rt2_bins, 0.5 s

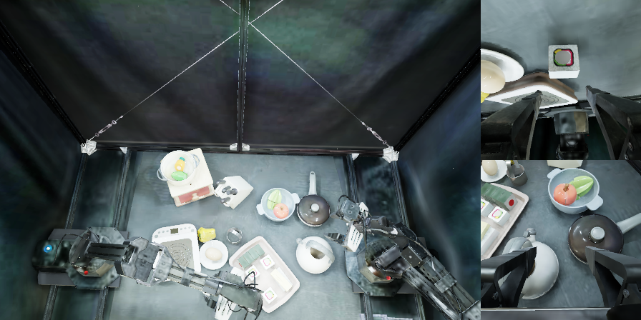R 99 -297 137, 26 66 -70, 91 -42 -6, 59. L -94 81 70, 20 56 -81, -95 32 -1, 48. Camera -222 1 1247, 44 0 -90, 2 -100 2

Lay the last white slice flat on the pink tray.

0 128 128 128 128 128 128 0 127 129 128 128 128 128 49
